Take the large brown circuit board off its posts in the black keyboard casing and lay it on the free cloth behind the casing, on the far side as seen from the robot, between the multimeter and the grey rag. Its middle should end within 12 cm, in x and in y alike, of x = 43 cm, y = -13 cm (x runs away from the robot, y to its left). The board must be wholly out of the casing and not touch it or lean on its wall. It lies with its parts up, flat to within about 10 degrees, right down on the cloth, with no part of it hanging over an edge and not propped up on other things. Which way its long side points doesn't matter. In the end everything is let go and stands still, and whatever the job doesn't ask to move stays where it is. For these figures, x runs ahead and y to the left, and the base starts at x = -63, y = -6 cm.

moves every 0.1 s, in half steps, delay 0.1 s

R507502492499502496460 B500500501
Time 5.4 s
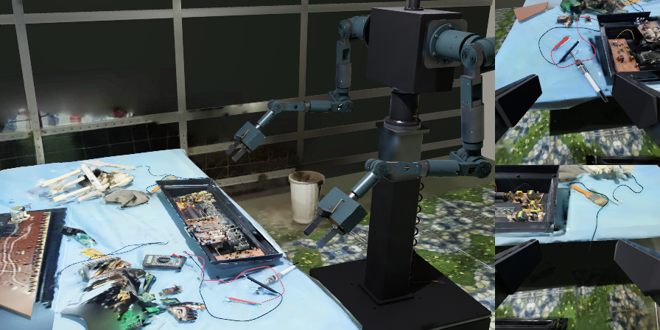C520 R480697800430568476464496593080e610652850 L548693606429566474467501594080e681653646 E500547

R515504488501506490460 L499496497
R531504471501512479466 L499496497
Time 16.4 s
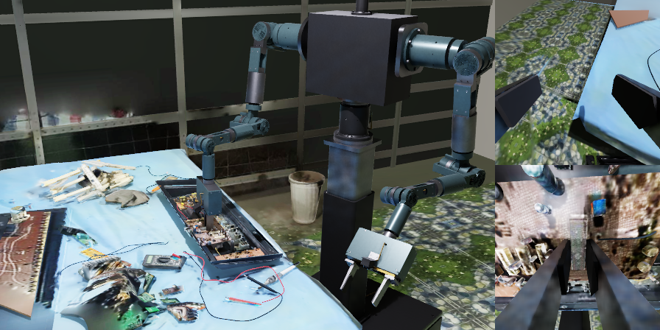C520 R466713661498600498464501593014e511645736 L568693530448566445428501569080e668653627 E500547

R500500500500500500487
R500502500500500500487
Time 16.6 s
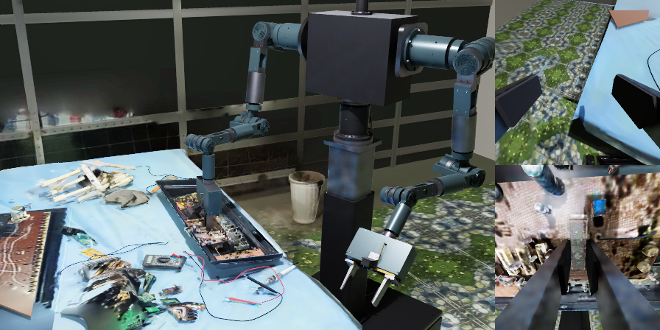C520 R466713661498600498464501593014e511645736 L568693530448566445428501569080e668653627 E500547

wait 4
R500490500
R500480500
R499452499
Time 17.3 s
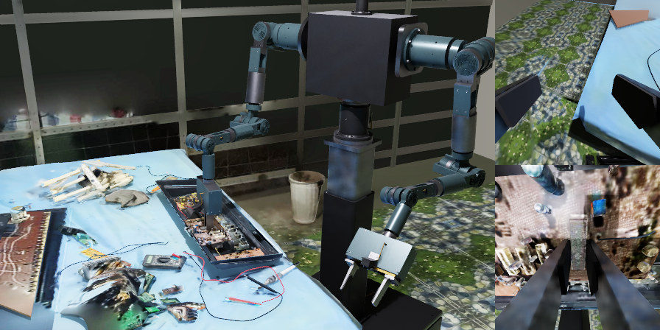C520 R467710662498600499464500593014e511645736 L568693530448566445428501569080e668653627 E500547

R499428499
R469424508
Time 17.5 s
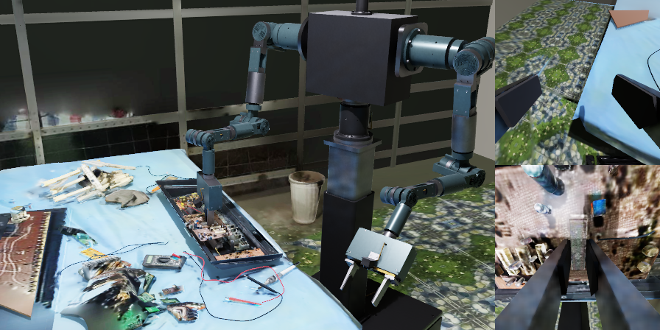C520 R466702662498600499463501593014e509644735 L568693530448566445428501569080e668653627 E500547

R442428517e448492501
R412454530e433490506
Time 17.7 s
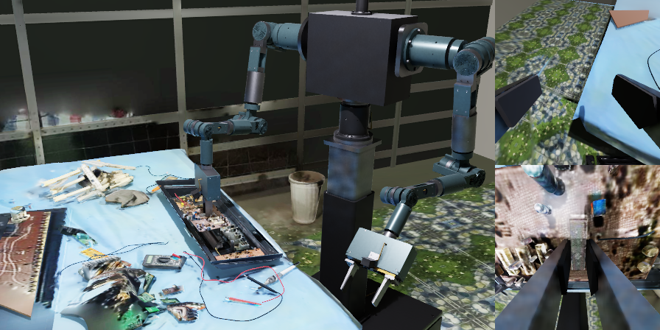C520 R459696664498600498463501593007e504643736 L568693530448566445428501569080e668653627 E500547

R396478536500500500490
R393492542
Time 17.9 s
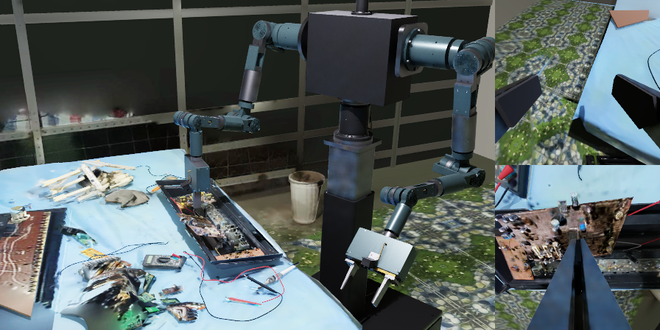C520 R451694667499600499463501593000e499642736 L568693530448566445428501569080e668653627 E500547

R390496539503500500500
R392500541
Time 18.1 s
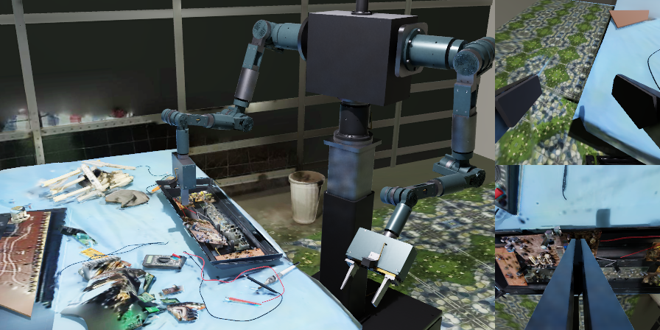C520 R440694671499600500462500593000e492641737 L568693530448566445428501569080e668653627 E500547

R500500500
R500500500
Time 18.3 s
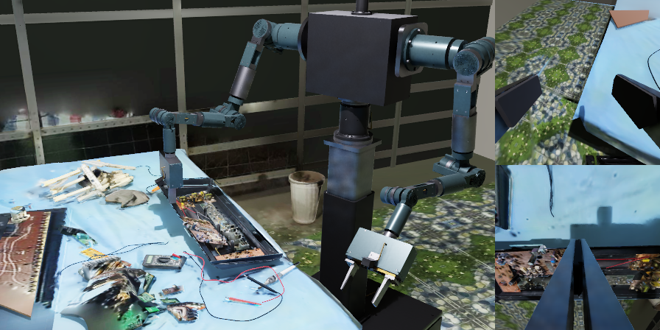C520 R435693673497600500464499593000e489640737 L568693530448566445428501569080e668653627 E500547

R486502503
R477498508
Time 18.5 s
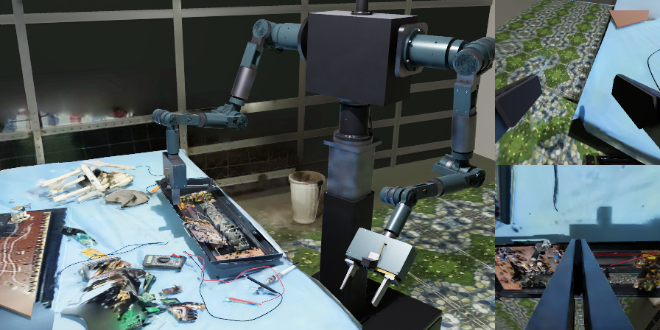C520 R433694674498600500463499593000e489640737 L568693530449566445428501569080e668653627 E500547

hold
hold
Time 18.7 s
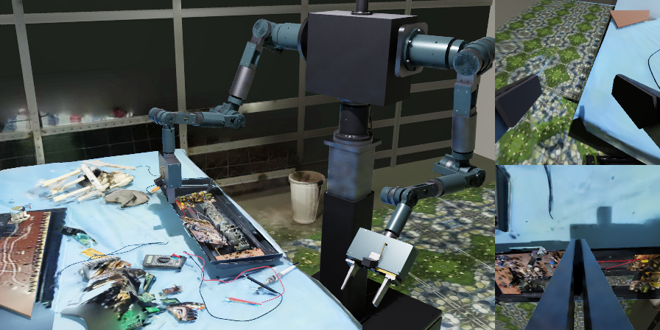C520 R434694673498600500463499593000e488639737 L568693530449566445428501569080e669653627 E500547

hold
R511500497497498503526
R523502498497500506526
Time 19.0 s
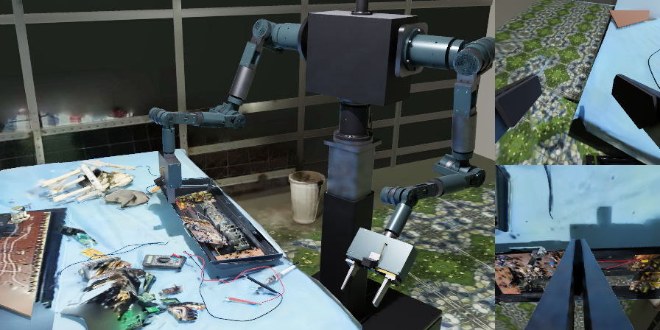C520 R435694673497600499463500593020e490640738 L568693530449566445428501569080e669653627 E500547

R548508495496500513512
R569510491493500521500
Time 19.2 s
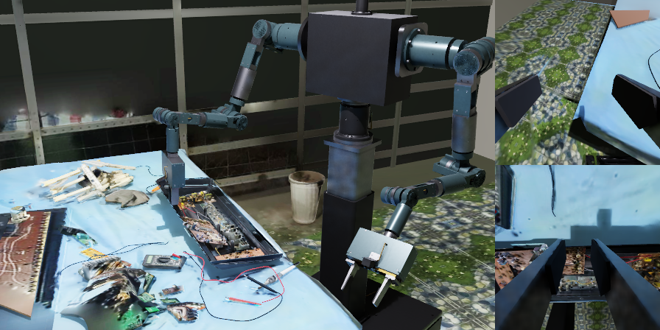C520 R440694672491599497463499593026e496644741 L568693530449566445428501569080e669653627 E500547

R585514490491500522500
R586514489491500522500
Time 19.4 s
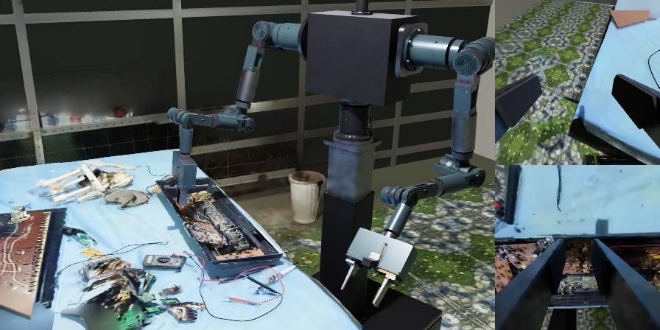C520 R447695671484599494463499593026e502646745 L568693530449566445428501569080e669653627 E500547

R586512489493500521500
R585512490493500521500
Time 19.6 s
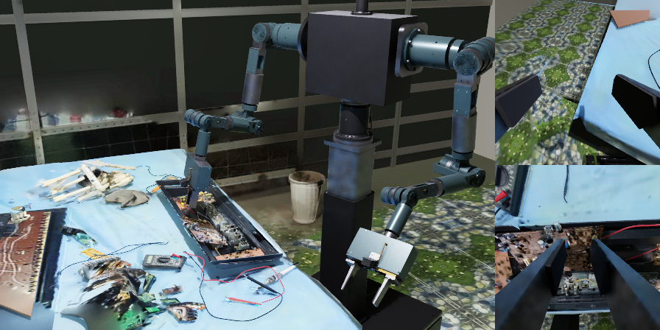C520 R455696670475597491463499593026e510649749 L568693530449566445428501569080e669653627 E500547

R577512490491498520500
R568510493493498515500
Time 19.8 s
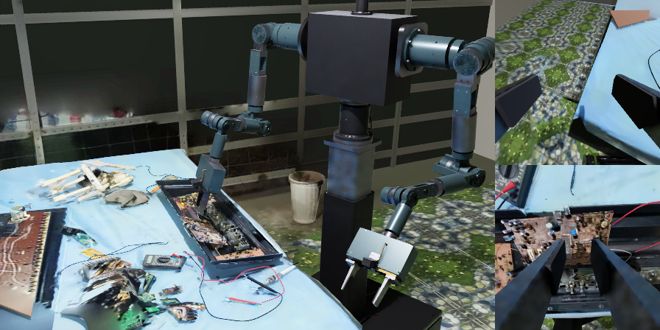C520 R464697668466593488463499593026e518651755 L568693530449566445428501569080e669653627 E500547

R544508497496500510500
R526506498
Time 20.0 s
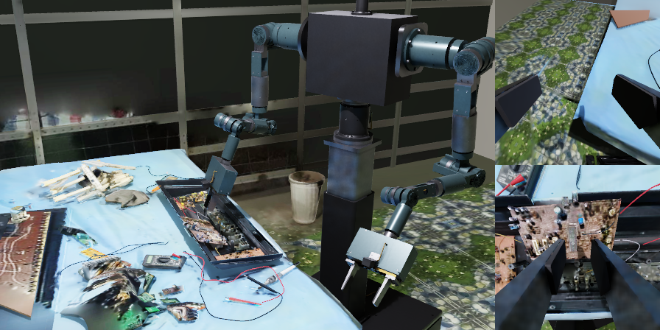C520 R468698668464592486463499593026e520651756 L568693530449566445428501569080e669653627 E500547

R510502499
hold
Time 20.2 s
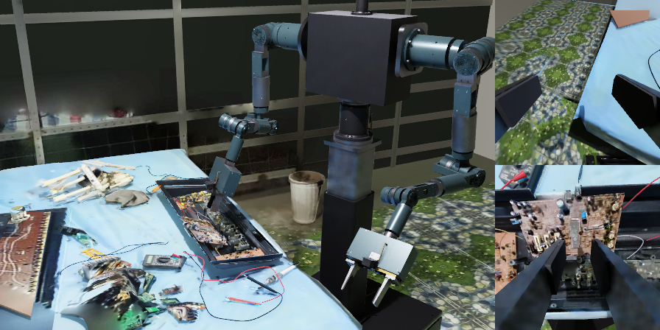C520 R469698668464592486463499593026e521651757 L568693530449566445428501569080e669653627 E500547

hold
hold
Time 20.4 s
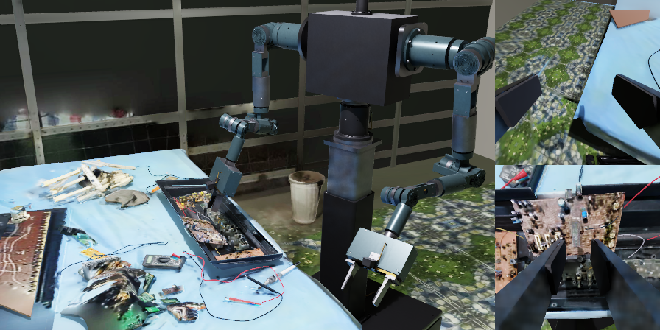C520 R469698668464592486463499593026e521651757 L568693530449566445428501569080e669653627 E500547

R493518496
R486534491500498497500
R479558490503496494500
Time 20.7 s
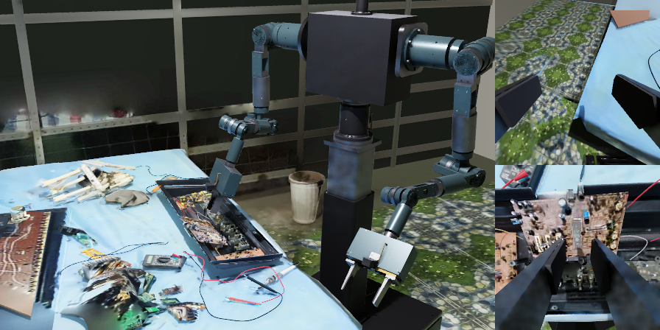C520 R469702667465593486462500593026e520651756 L568693530449566445428501569080e669653627 E500547

R472574488503496494500
R480558494
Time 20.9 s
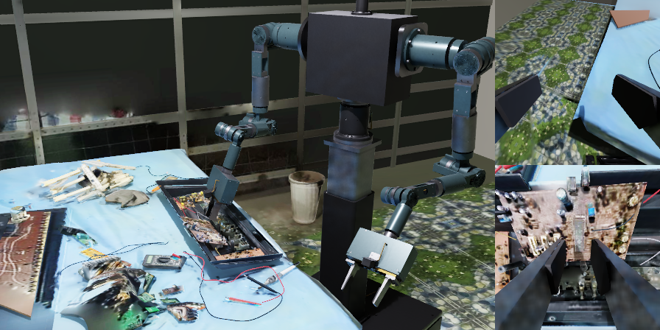C520 R466711665467593486461500592026e519651755 L568693530449566445428501569080e669653627 E500547

R487534498
R493514498
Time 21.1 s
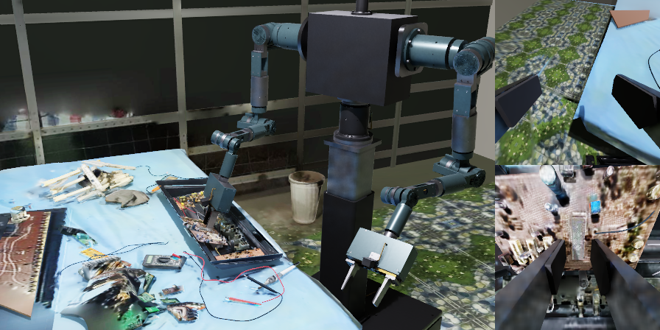C520 R465713665468594486461500592026e518651755 L568693530449566445428501569080e669653627 E500547

hold
hold
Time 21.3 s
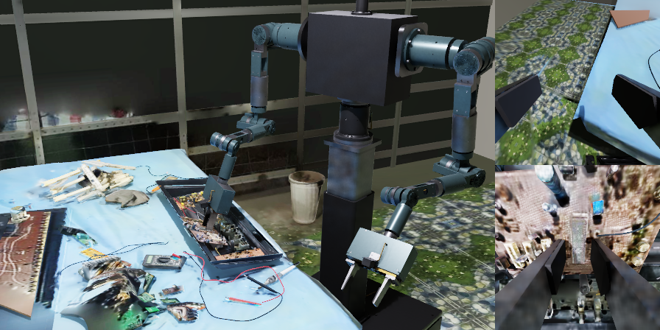C520 R465714665468594486461500592026e518651755 L568693530449566445428501569080e669653627 E500547

hold
R499502501500506494500
R496504501502512490500
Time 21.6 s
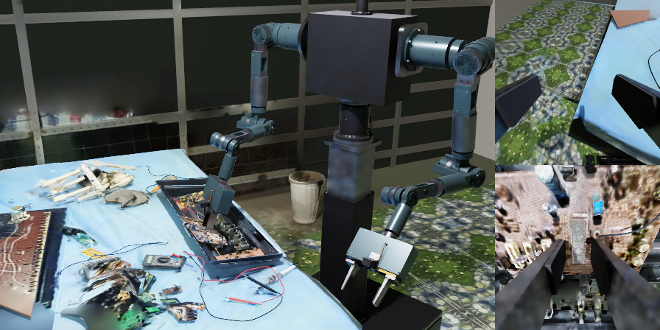C520 R464714665469594487462500592026e518651754 L568693530449566445428501569080e669653627 E500547

R494504500501508496500
R497504497
